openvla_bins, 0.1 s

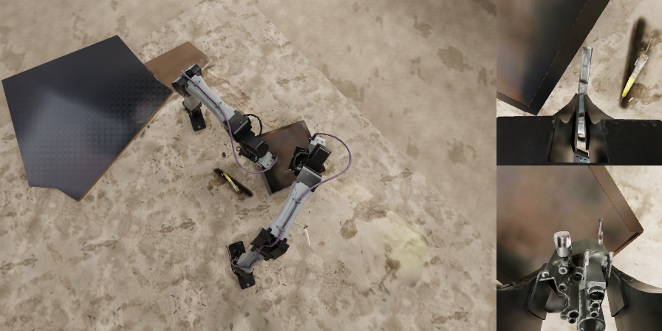R 239 -1 918, 21 -30 93, 94 33 -10, 66. L 15 -39 951, 32 45 83, -59 78 -19, 6. Camera 1070, 0 -21 -98

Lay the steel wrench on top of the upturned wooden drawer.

134 122 131 129 128 128 73 131 126 128 129 126 119 0
